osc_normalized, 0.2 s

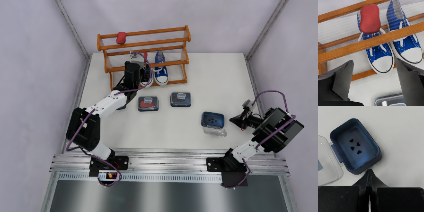R 231 -353 65, 55 73 -41, 74 -65 -16, 0. L 455 152 202, 95 -9 -30, -11 -99 -6, 75. Camera -163 29 960, 47 2 -88, 2 -100 -1

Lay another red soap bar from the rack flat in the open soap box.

[0.000, 0.000, 0.000, 0.000, 0.000, 0.000, 1.00, 0.096, -0.006, 0.001, -0.044, 0.009, 0.043, -0.56]
